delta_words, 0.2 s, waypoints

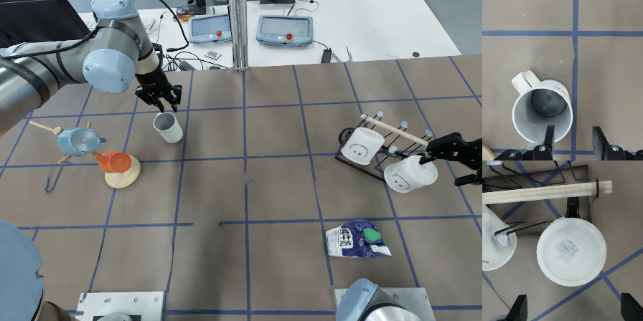R 460 485 179, -12 99 4, 80 13 -58, 87. L -270 531 438, -3 100 0, 100 3 3, 39. Camera 697, -4 91 41, 100 5 0

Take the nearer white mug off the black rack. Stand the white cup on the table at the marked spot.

R down 6 tipaway 0 L left 1 down 3 away 1 ccw 2 open 1
